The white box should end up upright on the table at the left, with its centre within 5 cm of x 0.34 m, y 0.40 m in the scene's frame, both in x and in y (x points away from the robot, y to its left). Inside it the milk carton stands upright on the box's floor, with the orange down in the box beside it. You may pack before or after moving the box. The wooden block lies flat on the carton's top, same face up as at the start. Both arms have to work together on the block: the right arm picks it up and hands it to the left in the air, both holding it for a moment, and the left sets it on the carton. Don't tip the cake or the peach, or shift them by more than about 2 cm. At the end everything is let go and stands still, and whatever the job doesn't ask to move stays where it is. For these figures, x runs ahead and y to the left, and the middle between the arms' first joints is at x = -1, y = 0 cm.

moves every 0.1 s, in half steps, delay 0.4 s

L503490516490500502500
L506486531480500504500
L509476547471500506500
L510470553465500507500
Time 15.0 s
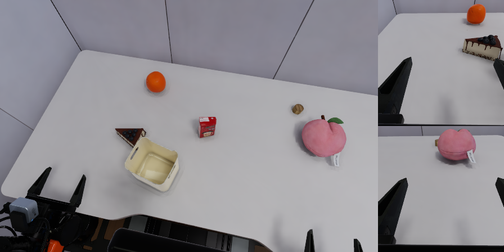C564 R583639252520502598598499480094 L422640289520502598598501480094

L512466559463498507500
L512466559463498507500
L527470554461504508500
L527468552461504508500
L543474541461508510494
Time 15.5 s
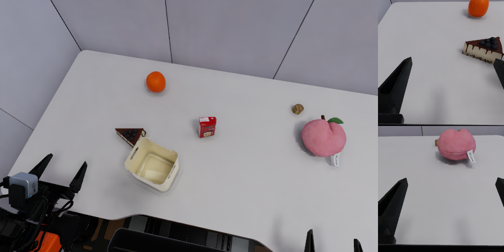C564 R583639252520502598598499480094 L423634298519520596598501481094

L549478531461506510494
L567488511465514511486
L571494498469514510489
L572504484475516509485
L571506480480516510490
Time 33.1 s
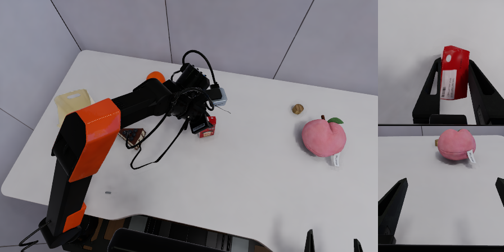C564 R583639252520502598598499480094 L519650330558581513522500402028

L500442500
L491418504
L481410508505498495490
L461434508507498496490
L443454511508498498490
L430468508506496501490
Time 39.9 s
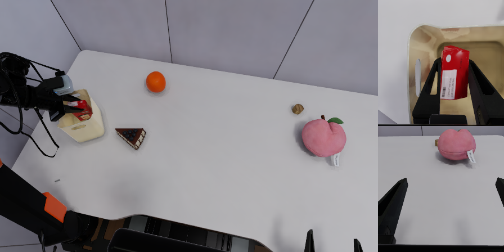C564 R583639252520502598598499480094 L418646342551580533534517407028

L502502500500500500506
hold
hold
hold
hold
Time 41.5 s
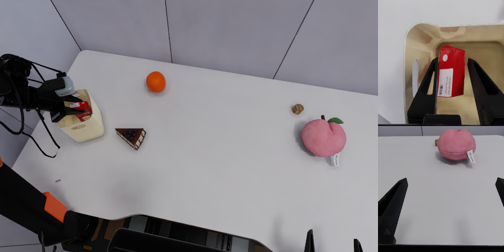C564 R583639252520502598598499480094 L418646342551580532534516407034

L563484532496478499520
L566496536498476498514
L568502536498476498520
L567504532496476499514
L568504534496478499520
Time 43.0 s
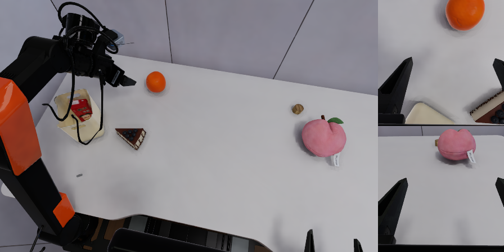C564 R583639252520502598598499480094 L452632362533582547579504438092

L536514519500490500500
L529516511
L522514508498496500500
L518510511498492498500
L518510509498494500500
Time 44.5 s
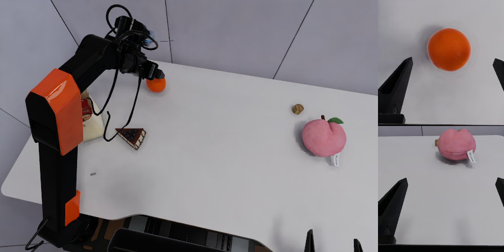C564 R583639252520502598598499480094 L470641373524583550590500457092

L504540507
L502554508
L499552506
L499536504
L500528502
L503524504
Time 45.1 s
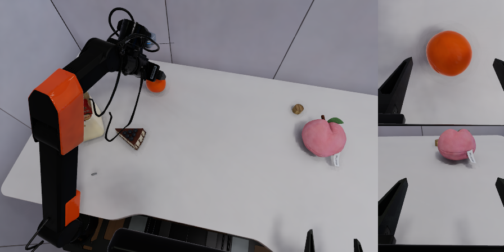C564 R583639252520502598598499480094 L471645374524583551590500457092

L501526504
L500524502
L500520502
L500518502
L500518502
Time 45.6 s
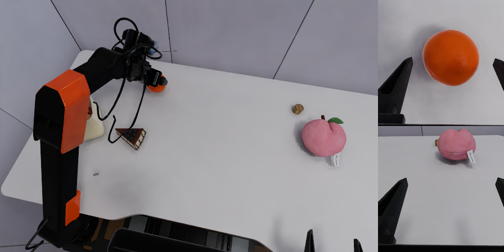C564 R583639252520502598598499480094 L471653375524583550590500457092

L500518502
L500512502500500500460
L500506500500500500460
L500502500500500500460
L500502500500500500460
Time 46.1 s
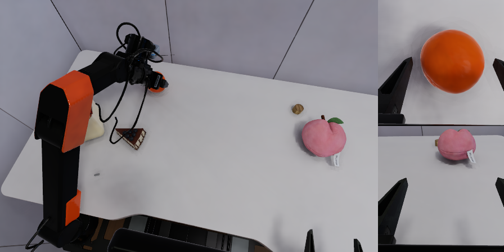C564 R583639252520502598598499480094 L472657376524583550590500457092

L498502500500500500460
L498502500500500500460
hold
hold
hold
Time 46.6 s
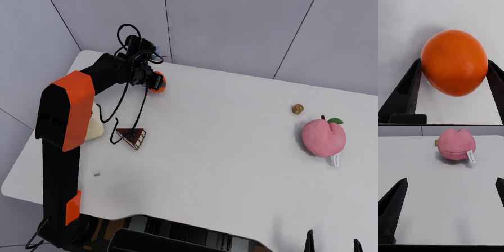C564 R583639252520502598598499480094 L472658376524583550590500457069

hold
L495474495
L490446490
L478426484500498500490
L471410485
L461420477502496502490
L458436472501496504490
L455450466499496504490
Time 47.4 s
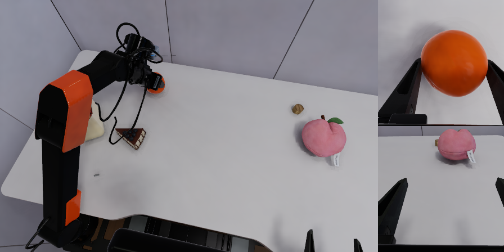C564 R583639252520502598598499480094 L470655374523585548590500457069

L450454465499494504490
L446456464499494504490
L448462461499494506490
L448462461499494506490
L449462459499494504490
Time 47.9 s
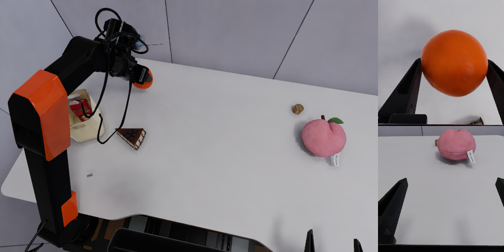C564 R583639252520502598598499480094 L461640367520586548592501460069

L445462460499494504490
L445466460499494506490
L445470460499494506490
L445472458499496504490
L442476456499496504490
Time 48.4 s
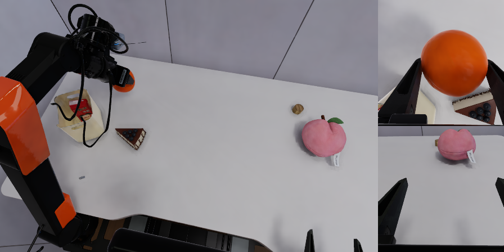C564 R583639252520502598598499480094 L451633358514587547593504464069

L442480456499494504490
L442486454499494504490
L442490456498496502490
L464494470
L469496476498496502490
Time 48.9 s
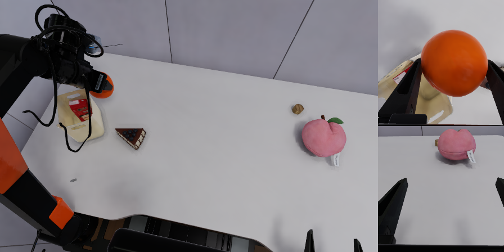C564 R583639252520502598598499480094 L437627349508589545594508467069

L468498474
L466496472
L476492480
L481494485500498502490
L483496487
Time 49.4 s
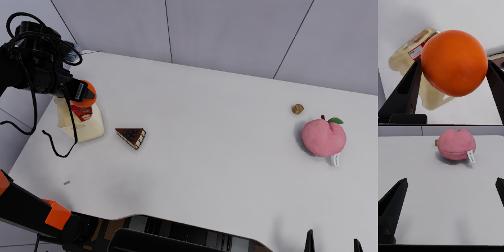C564 R583639252520502598598499480094 L426626340504590543595511470069

L483496487
L485496487
L486496489502498500490
L486496489
L486494491500498502490
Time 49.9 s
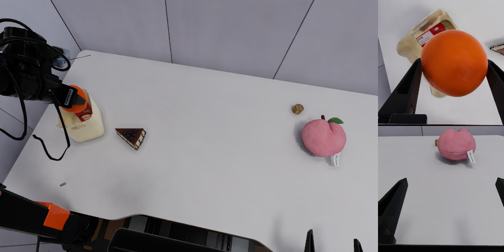C564 R583639252520502598598499480094 L421626336502590543595511470069

L491494494
L495496497
L498496498
L498494498
L498494500
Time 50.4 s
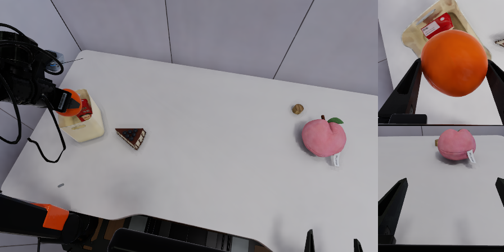C564 R583639252520502598598499480094 L418626333502591542595512471069

L498494500
L498496498
L498496498
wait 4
L500514502490500500490
L498530502478500500490
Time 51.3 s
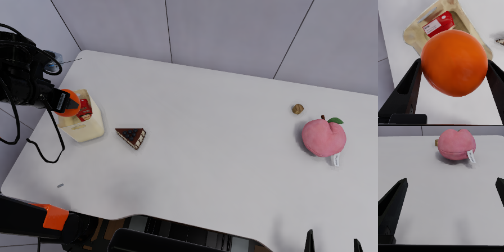C564 R583639252520502598598499480094 L417625332501591542595512472068

L499540504471500500490
L499546504469498500490
L499540504471498500490
L499540504471500500490
L501542504476500501490
L502546502478500500490
L502546500480500500490
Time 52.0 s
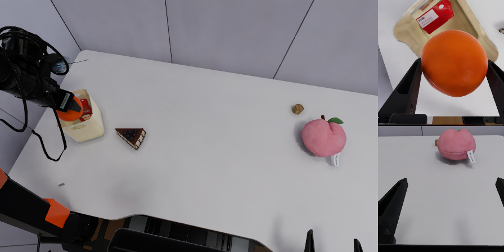C564 R583639252520502598598499480094 L417632332500597525595507470068

L502544500482500500490
L502530500487500498490
L502526500492500500490
L502526500494500499490
L502526500494500499490
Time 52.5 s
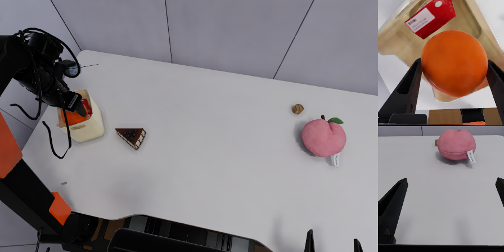C564 R583639252520502598598499480094 L416641333500600508595502469068

L500518502
L500516502
L500518502498500498490
L502520502496500499490
L502520502496500499490
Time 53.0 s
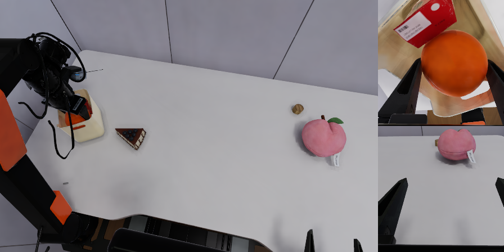C564 R583639252520502598598499480094 L416646332500600501595500469068

L502518502496500501490
L502512502496500501514
L502506502498500500506
L500506502
L502504502
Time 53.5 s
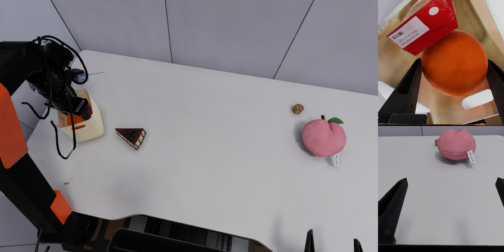C564 R583639252520502598598499480094 L416650332500600499595499469068

L502504500
hold
hold
hold
hold
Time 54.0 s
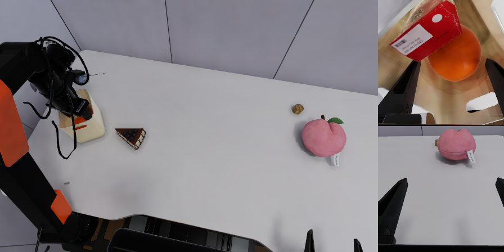C564 R583639252520502598598499480094 L416651332500600498595499469074

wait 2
R503490516490500502500 L500472500504500499500
R506480531480500504500 L500444500508500498500
R511474547469500506500 L501424504520500498500
R513474557463500507500 L501418504531500500500
R503484544471496506500 L500440500524500499500
R505484548469498508500 L508444500526500499500
R510476553465500509500 L515438501532500498500
R525470564465510507500 L535444503531504494500
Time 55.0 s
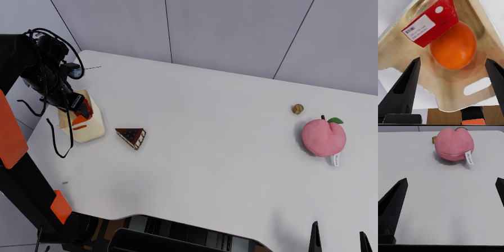C564 R585634257522513597598499478094 L416642333500600505595501469074

R518478572465506507500 L553452502527508493500
R507490576469504508500 L566472503519510492500
R509496578473510507500 L572484502513510491500
R504508581476512505495 L572486502511510492495
R502514581482514502495 L572486502511510492495
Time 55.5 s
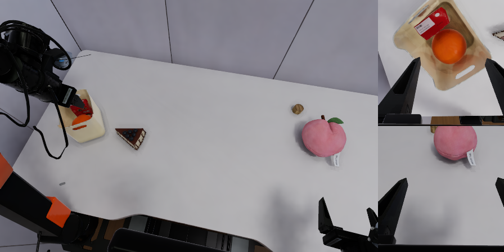C564 R587626269522536591597499477094 L420628334503596529595507469074

R497524580488516500493 L572484502513510491500
R497528580494518499500 L572482502513510493500
R495534578498518498494 L572484502513510493500
R495538576497520496500 L572484502513510491500
R494540575497520496495 L572484504513510491500
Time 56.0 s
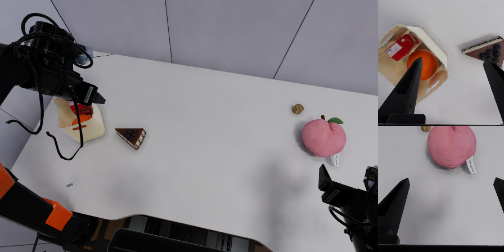C564 R590624285531550581594499465089 L437624336512592539593504463070

R495540576497520496500 L570486503513510491500
R497538576498522498494 L572486502513510491494
R497538576500522498500 L570486503511510492494
R497540576499522496494 L572486504511510494500
R496542574497522496500 L573486506511508494500
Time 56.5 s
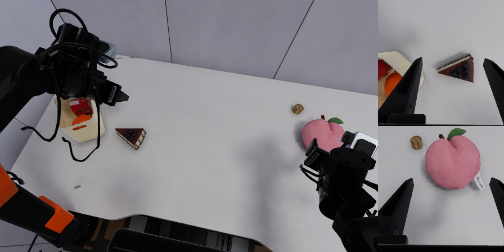C564 R591629302547548574585499447080 L454620337521586547590501457070

R496542574497522496494 L574486504513510491500
R496542574497522496500 L572486504513510491500
R496544574497522496494 L570486503511508492500
R498544574499522496500 L572486504511508492500
R498548574499522494494 L574486504513510491494
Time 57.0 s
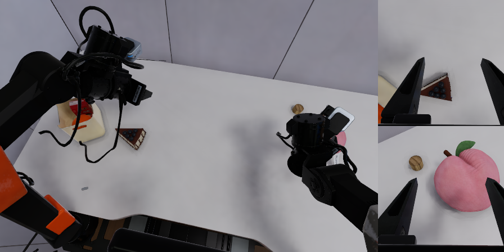C564 R592634317561545565573500431072 L470618338529580552587500451065

R499550569499522494500 L572486504513510491494
R497542547497512496500 L545492501507506495500
R497542537497512494500 L535492501505504495500
R500538533499514494500 L533490502505502495500
R499534537501512494500 L537490501505504495500
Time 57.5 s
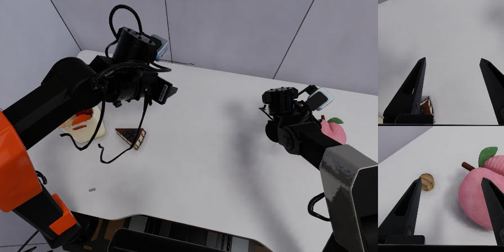C564 R593641335576541550554502416062 L489614340539571558583500444061

R499534525497508496500 L527494501504504497500
R500530518497506496500 L512496500
R499524516499506496500 L504496499
R499522515501506496500
R498522513499506496500
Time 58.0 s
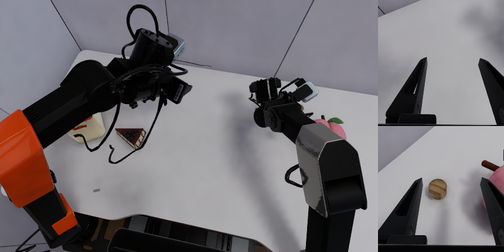C564 R593648344583538541544501410061 L497613340544567560581499441059

R498522511500504498500
R498518511500504498500
R500516510499506496500
R500512508
R497512505
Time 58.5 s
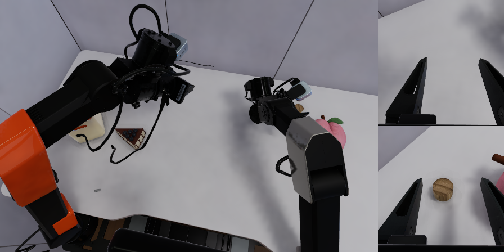C564 R594652347586535537539500408061 L498612340544567560581499441059

R498506500
hold
hold
hold
R503512506502504500500
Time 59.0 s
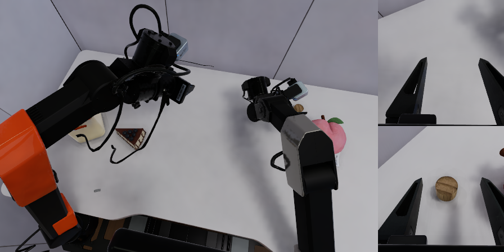C564 R594654348588534534536499407061 L498612340545567560581499441059

R510526508502510500500
R516538511498512500500
R516542511496510501500
R516534507496508499500
R517530505496504499500
R515524503
R515520501
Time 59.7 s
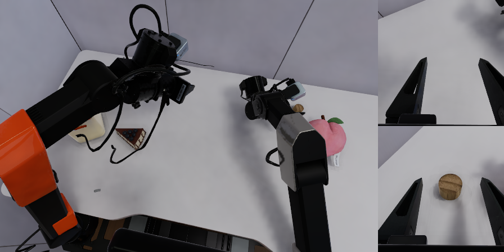C564 R594657350589534530532501405061 L498612340545566560581499441059

R514518499
R514516499
R514516499
R512512500
R510508498500502500460
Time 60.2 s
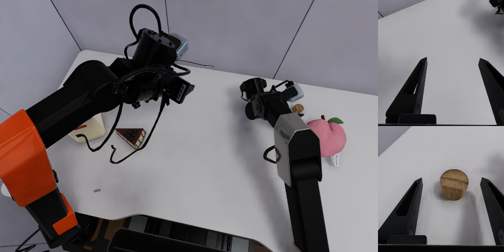C564 R596662351590533528530500404061 L498612340545566560581499441059

R508504498500502500460
R508504498498502500460
R506504499498502500470
R506504499498502500471
R506504499498500500471
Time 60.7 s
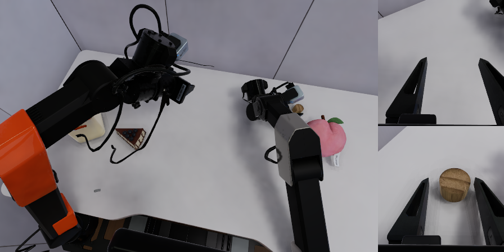C564 R598664351590533528529500404039 L498612340545566560581499441059

R504504499
hold
hold
hold
R492472500500492498490
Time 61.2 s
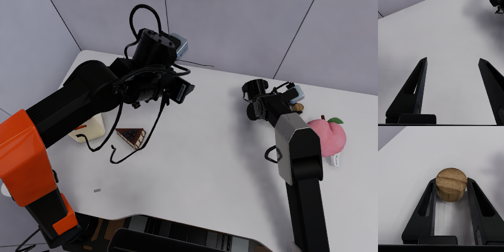C564 R598664351590533527529500404031 L498612340545566560581499441059

R484442499499484496490
R469416496501472494490
R458394496505466493490
R443400491507462495490
R439414490507462495490
R438434486507462493490
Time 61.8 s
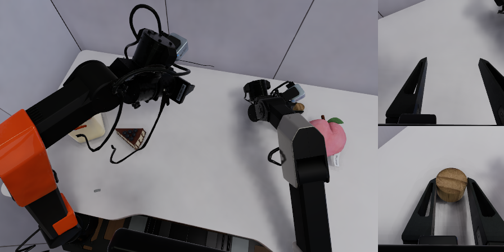C564 R598662351589533532536494407031 L498612340545566560581499441059

R438444484505460493490
R438456484502460491490
R438456484502462491490
R436458484503462493490
R436458484503462493490
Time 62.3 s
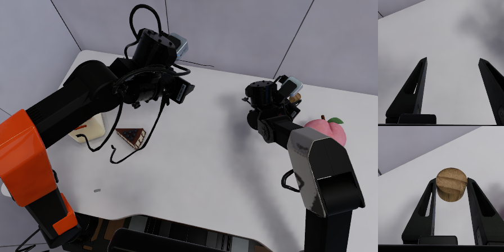C564 R586646350576528559564489424031 L498612340545566560581499441059

R438460484504462491490
R440460483504462491490
R440464483504462491490
R440462485504462491490
R440464485506462491490
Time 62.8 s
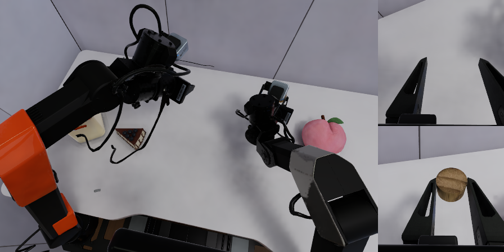C564 R572640348553525581585481450031 L498612340545566560581499441059

R440464483506462491490
R440466483508462490490
R442464483508464490490
R444466485510464490490
R442466485510462490490
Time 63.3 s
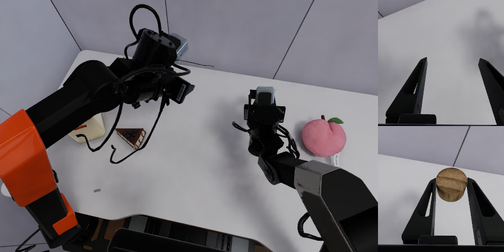C564 R557634346525521595595473481031 L498612340545566560581499441059

R444470485512464489490
R444470485512466489490
R444472485512464489490
R444470485512464489490
R448470486514466489490
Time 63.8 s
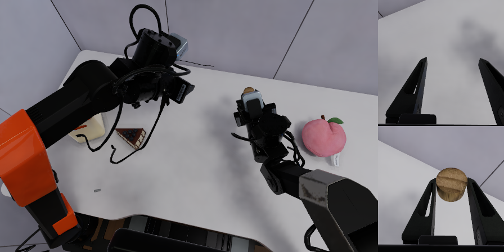C564 R543629343493515599592464512031 L498612340545566560581499441059

R449470488514466489490
R447472490515466491490
R447470492515464491490
R446472496514464489490
R447476502514468489490
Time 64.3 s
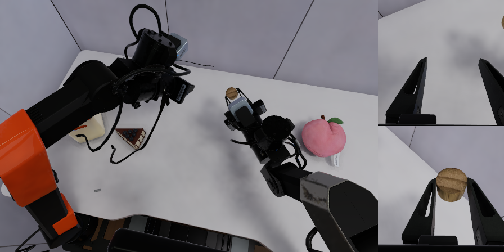C564 R529624340462509592580452537031 L498612340545566560581499441059

R451482512513472491490
R456488517509476492490
R465494519507482495490
R478494514506490497490
R485498515504492497490
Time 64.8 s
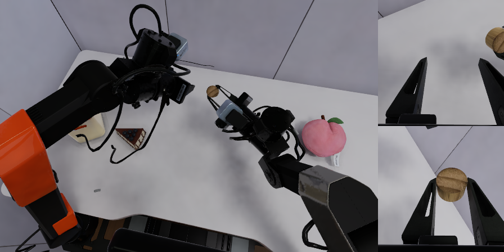C564 R515619337435504576559440554031 L498612340545566560581499441059

R484498513504492497490
R487496515506494499490
R486496513504496499490
R488496513504496497490
R488494511504496497490
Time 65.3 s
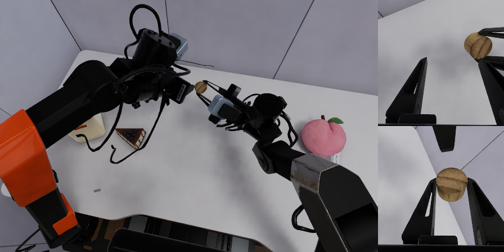C564 R508618340425505566549436559031 L498612340545566560581499441059

R486494511504496499490
R489496508
R494496503
R496496501
R498492498
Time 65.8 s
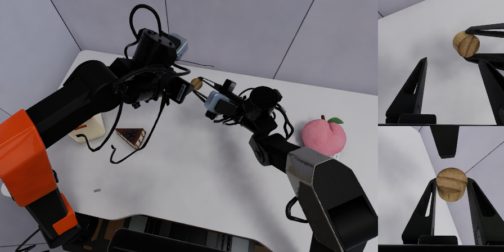C564 R505618343423505563545434561031 L498612340545566560581499441059

R498492498
R498492498
R498492498
R498494500
R500496500
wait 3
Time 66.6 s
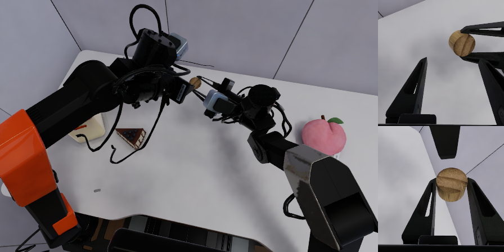C564 R505619344422505562544434561031 L498612340545566560581499441059

L512512508
L521520514
L526526517
L516520511
L512512508
L514510507
L513510506
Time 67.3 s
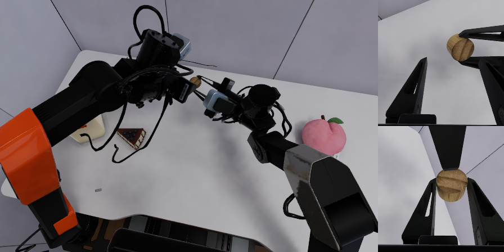C564 R505618344422505562544434560031 L501614342545566560580499441059

L513512506
L511512506500500500489
L512512508500500500489
L512512508500498500494
L509510504
